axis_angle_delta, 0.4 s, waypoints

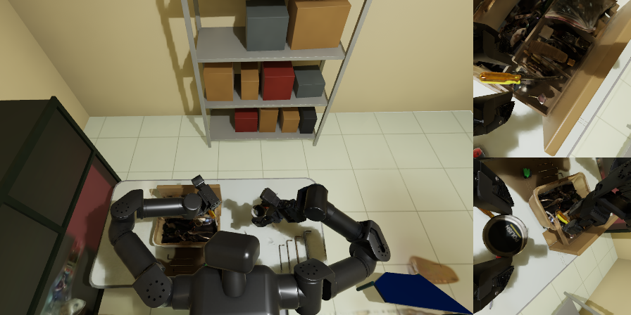R 357 -95 274, 32 56 -77, 87 -50 0, 68. L 420 141 163, 17 11 -98, 58 -82 1, 45. Camera -112 -24 1392, 57 2 -82, 0 -100 -2

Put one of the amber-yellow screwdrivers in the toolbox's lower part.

right position: 0.0 0.0 0.0; rotation: -0.22 0.25 0.94 0.1; gripper: 5.7
left position: 0.0 0.0 -1.5; rotation: 0.95 -0.19 -0.23 0.1; gripper: 4.5
